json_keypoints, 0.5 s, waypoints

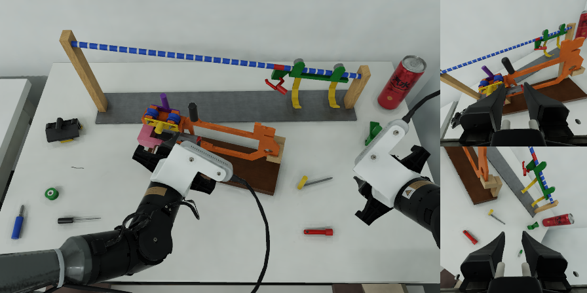R 246 -260 175, 66 10 -74, 62 -63 47, 30. L 300 67 188, 93 -17 -33, -29 -88 -38, 34. Camera -4 -7 705, 50 2 -87, 1 -100 -1
{"right": {"points": [167.0, -272.3, 264.0, 230.5, -244.7, 162.8, 261.9, -276.2, 186.4]}, "left": {"points": [188.8, 87.3, 227.5, 292.4, 43.3, 178.1, 308.2, 90.4, 198.4]}}

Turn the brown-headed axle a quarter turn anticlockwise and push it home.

{"right": {"points": [167.1, -272.3, 264.1, 230.4, -244.5, 162.8, 262.2, -276.4, 186.8]}, "left": {"points": [177.7, 120.7, 181.2, 286.1, 115.4, 123.3, 294.8, 153.0, 161.5]}}
